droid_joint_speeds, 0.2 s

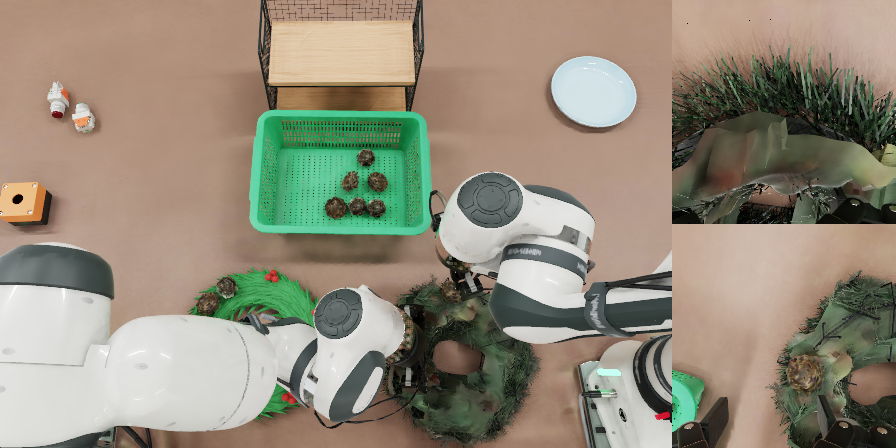R joints 68 -13 -5 -156 -9 142 144, 182 -179 142, 4 -5 -100, -95 -30 -2, 76. L joints -100 36 8 -116 -64 176 -119, 48 -146 37, -2 -45 -89, 100 -4 0, 89. Camera -83 5 1051, 36 1 -93, -1 -100 -2

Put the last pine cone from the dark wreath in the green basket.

[0.01, 0.18, 0.02, -0.17, 0.09, 0.38, 0.21, 0.15, 0.00, 0.00, 0.00, 0.00, 0.00, 0.00, 0.00, 0.00]
